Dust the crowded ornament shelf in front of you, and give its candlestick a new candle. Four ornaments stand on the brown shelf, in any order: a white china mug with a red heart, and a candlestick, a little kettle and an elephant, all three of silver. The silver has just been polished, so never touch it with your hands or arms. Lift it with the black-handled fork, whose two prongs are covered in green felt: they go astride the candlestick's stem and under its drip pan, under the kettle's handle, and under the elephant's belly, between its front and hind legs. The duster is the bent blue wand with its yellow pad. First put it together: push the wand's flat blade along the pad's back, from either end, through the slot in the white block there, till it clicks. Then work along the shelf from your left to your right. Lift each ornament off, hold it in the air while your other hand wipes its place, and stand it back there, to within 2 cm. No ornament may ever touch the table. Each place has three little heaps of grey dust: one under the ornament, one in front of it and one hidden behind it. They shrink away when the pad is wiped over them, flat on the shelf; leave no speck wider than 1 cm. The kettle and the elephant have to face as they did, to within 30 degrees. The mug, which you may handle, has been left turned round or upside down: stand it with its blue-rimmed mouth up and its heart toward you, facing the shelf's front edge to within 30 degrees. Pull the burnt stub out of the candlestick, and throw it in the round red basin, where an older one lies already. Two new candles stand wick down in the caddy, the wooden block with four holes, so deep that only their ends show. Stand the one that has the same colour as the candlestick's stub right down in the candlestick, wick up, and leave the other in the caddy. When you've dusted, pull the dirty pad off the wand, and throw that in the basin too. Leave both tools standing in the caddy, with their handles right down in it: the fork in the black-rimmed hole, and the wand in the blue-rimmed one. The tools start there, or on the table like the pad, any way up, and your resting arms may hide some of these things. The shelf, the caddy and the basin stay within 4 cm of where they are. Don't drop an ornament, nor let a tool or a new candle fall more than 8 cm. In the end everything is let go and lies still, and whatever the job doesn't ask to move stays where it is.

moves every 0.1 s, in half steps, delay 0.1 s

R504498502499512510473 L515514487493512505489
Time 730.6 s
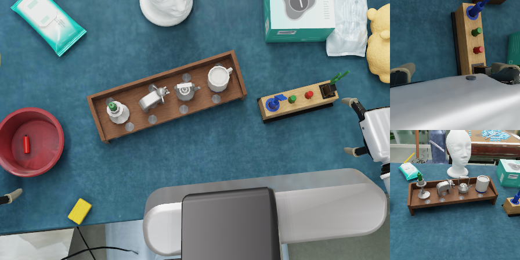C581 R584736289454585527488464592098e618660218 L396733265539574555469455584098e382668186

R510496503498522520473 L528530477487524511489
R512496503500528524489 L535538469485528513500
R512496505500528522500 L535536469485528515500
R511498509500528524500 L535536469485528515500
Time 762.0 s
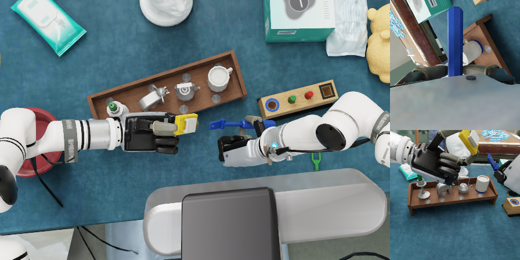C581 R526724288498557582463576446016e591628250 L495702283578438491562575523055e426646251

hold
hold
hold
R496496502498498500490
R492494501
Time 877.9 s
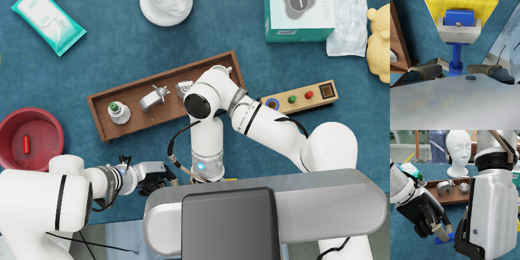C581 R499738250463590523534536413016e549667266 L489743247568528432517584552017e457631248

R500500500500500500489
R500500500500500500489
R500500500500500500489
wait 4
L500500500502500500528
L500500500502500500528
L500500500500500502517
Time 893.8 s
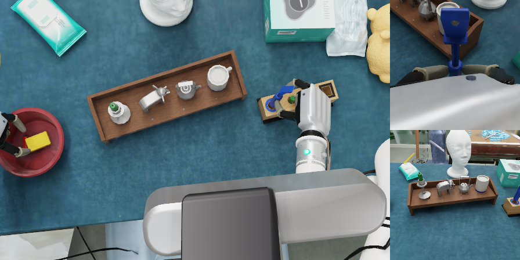C581 R548741306432563538548500588016e586669258 L399749283548587487466531589049e414638244

L498486498
L498486498
L498486500
L498488498
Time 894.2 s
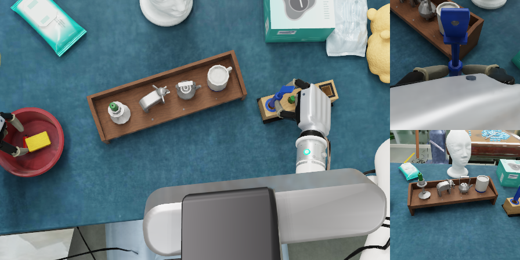C581 R548741306432563538548500588016e586669258 L399746283548587487466531589049e415635243

L498494498
hold
hold
hold
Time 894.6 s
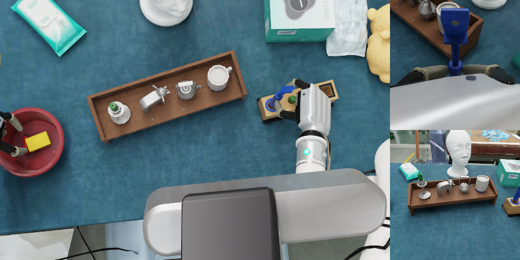C581 R548741306432563538548500588016e586669258 L399745283548587487466531589049e415634243

R500504500
R502510500
R502510500500498502490
R500506498
hold
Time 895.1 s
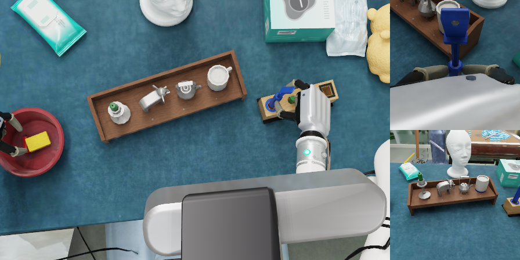C581 R548742305431562537548501588016e586670258 L399745283548587487466532589049e415634243

hold
hold
R502504502
R502508502
R500512500
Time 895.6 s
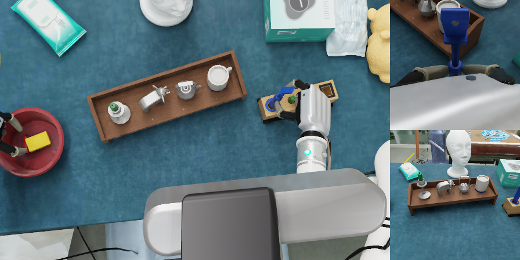C581 R548743306431562537548500588016e586671258 L399745283548587487466532589049e415634243

R496514498
R498514498
R498514498
R500518496
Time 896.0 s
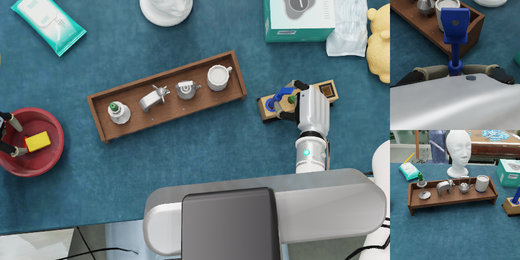C581 R548744306431561538548500588016e586672257 L399745283548587487466532589049e415634243

R500500500500500500490
R500500500
hold
hold
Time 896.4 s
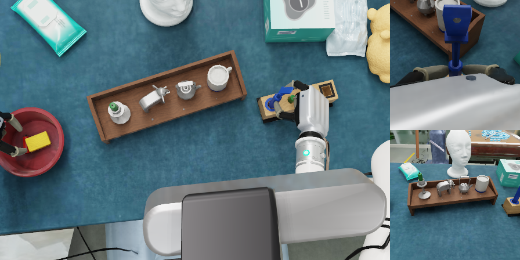C581 R548745306431561538548500588016e586673257 L399745283548587487466532589049e415634243

hold
R498504502
R498510502
R500514500
R500514498
